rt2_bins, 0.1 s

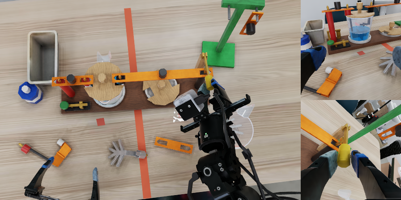R 308 -171 165, 92 -16 -36, 14 -71 68, 16. L 184 154 94, 92 -39 6, -38 -92 -6, 93. Camera 132 -15 817, 24 -4 -97, -15 -99 0

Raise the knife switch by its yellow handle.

0 130 128 132 129 141 128 255 128 128 128 128 128 128 0
